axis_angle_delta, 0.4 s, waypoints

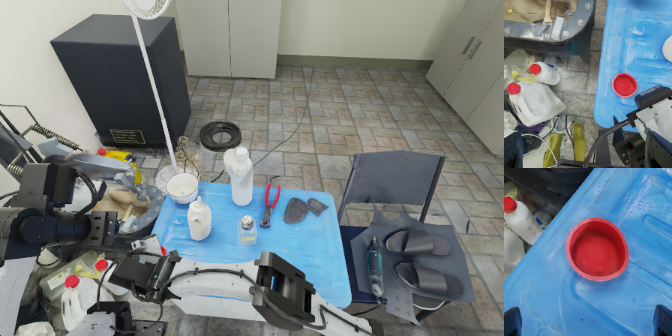R 166 258 56, 55 36 -76, 53 -85 -1, 82. L 155 333 282, 51 12 -85, 10 -99 -8, 76. Camera -126 -17 791, 69 2 -72, 5 -100 2

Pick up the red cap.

right position: 0.9 -0.1 0.7; rotation: 0.12 -0.85 -0.52 3.7; gripper: 8.2
left position: 0.2 1.2 1.9; rotation: -0.27 -0.75 0.61 11.2; gripper: 7.6
